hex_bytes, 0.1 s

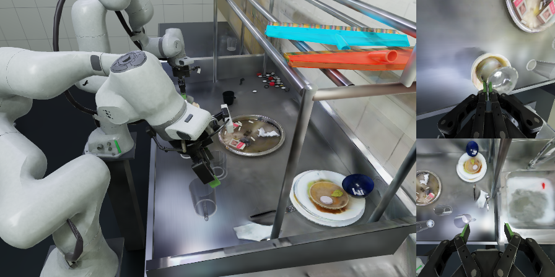R 18 493 505, 48 88 8, 15 0 -99, 87. L -126 734 1331, 14 96 -25, 10 -27 -96, 7. Camera 850, 0 61 79, 100 -1 0

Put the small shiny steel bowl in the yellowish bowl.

800800800800800800016800800800800800800FFF
